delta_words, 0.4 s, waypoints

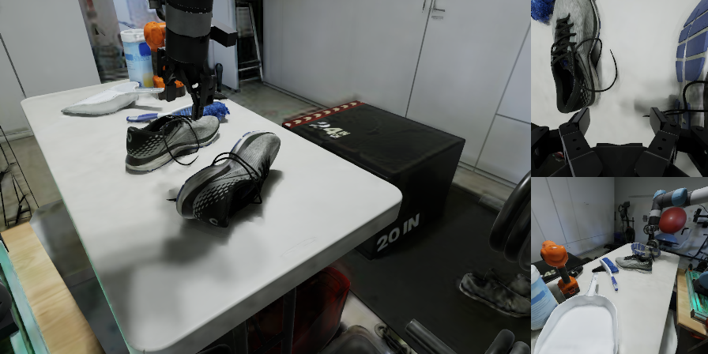R -167 251 652, -22 96 17, 75 27 -60, 70. Camera 435, 0 55 84, 100 0 0

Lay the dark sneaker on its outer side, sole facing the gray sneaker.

R left 86 down 18 away 83 tipnear 10 cw 4 tipright 12 close 1
